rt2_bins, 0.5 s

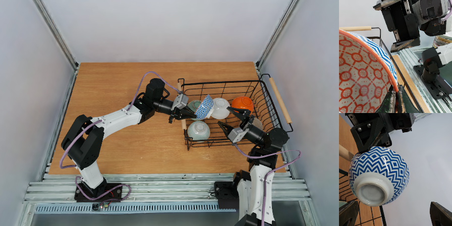R 219 -217 280, 60 79 5, 31 -30 90, 73. L 239 -104 254, -29 -95 -13, -96 29 5, 3. Camera -151 2 941, 51 -1 -86, -1 -100 1

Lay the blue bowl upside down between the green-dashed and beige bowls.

0 128 128 129 127 127 128 51 128 128 129 127 127 128 255
